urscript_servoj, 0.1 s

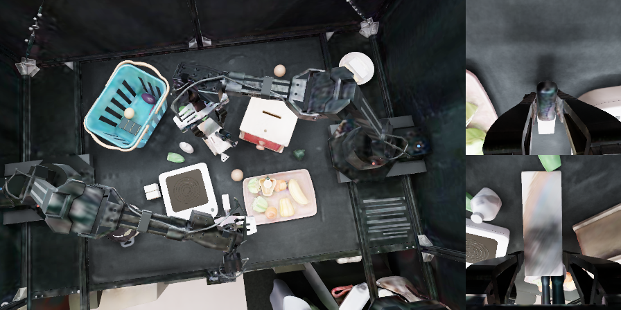R joints -19 39 -30 15 100 44, 98 -14 113, -36 -21 -91, 48 -87 1, 48. L joints -22 43 -23 9 72 65, -161 -26 27, 16 -2 -99, -4 100 -2, 14. Camera -117 -45 898, 17 -2 -98, -12 -99 0
servoj([-0.3396, 0.6816, -0.5316, 0.2648, 1.7420, 0.7706]) # right
rq_move(31) # right
servoj([-0.3768, 0.7571, -0.3973, 0.1566, 1.2518, 1.1260]) # left
rq_move(189) # left

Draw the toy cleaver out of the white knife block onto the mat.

rq_move(83) # right
servoj([-0.3783, 0.7732, -0.3843, 0.1588, 1.2482, 1.1282]) # left
rq_move(255) # left
